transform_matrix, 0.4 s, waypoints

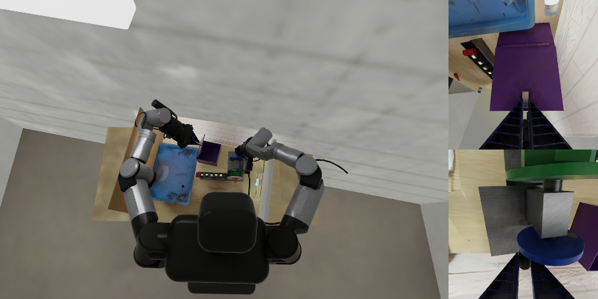R 433 -112 90, 0 17 -99, 2 99 17, 17. L 463 126 188, -13 -54 -83, 97 -24 0, 9. Camera 66 -12 1362, 30 0 -95, 2 -100 1
right matrix: -1.000 0.016 -0.001 0.433 0.015 0.986 0.168 -0.112 0.004 0.168 -0.986 0.090; gripper: 0.017
left matrix: 0.198 0.972 -0.128 0.463 0.807 -0.236 -0.542 0.126 -0.556 0.004 -0.831 0.188; gripper: 0.009

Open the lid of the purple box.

right matrix: -1.000 0.016 -0.001 0.433 0.015 0.985 0.171 -0.112 0.004 0.171 -0.985 0.090; gripper: 0.000
left matrix: 0.222 0.963 -0.150 0.460 0.780 -0.268 -0.566 0.117 -0.585 0.009 -0.811 0.188; gripper: 0.005
